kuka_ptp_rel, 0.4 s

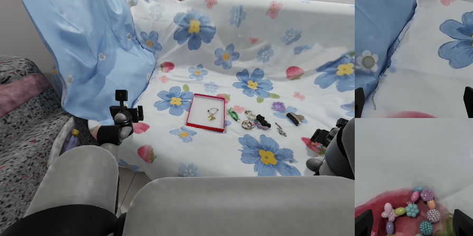R joints -13 27 48 -59 1 44 -19, 438 -679 43, 49 -42 -77, -65 -76 0, 71. L joints 23 19 14 -141 17 46 -2, 540 272 181, 93 1 -37, 1 -100 0, 89. Torso joints 302. Base. Camera 60 62 617, 69 -1 -72, -1 -100 1

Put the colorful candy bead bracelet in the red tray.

R: PTP_REL {A1 -0.82, A2 0.07, A3 -0.66, A4 3.33, A5 0.42, A6 -2.44, A7 0.44}
R: GRIP(70.9)
